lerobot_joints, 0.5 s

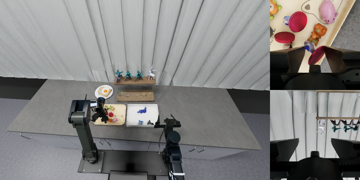R joints 1 4 3 -3 -1 0, 244 -236 276, 100 3 -6, -3 100 -1, 84. L joints 0 111 58 -34 4 -112, 319 240 67, 2 -7 -100, -92 -40 1, 40. Camera -107 -34 987, 63 2 -77, 2 -100 0
{"right_j1.pos": 1.4, "right_j2.pos": 4.3, "right_j3.pos": 2.9, "right_j4.pos": -2.8, "right_j5.pos": -1.3, "right_j6.pos": 0.0, "right_grip.pos": 100, "left_j1.pos": 0.4, "left_j2.pos": 110.9, "left_j3.pos": 58.2, "left_j4.pos": -33.6, "left_j5.pos": 3.8, "left_j6.pos": -111.7, "left_grip.pos": 48}

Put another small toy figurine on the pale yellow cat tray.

{"right_j1.pos": 1.4, "right_j2.pos": 4.3, "right_j3.pos": 2.9, "right_j4.pos": -2.8, "right_j5.pos": -1.3, "right_j6.pos": 0.0, "right_grip.pos": 100, "left_j1.pos": 3.9, "left_j2.pos": 115.7, "left_j3.pos": 57.5, "left_j4.pos": -28.9, "left_j5.pos": 4.5, "left_j6.pos": -109.6, "left_grip.pos": 0}
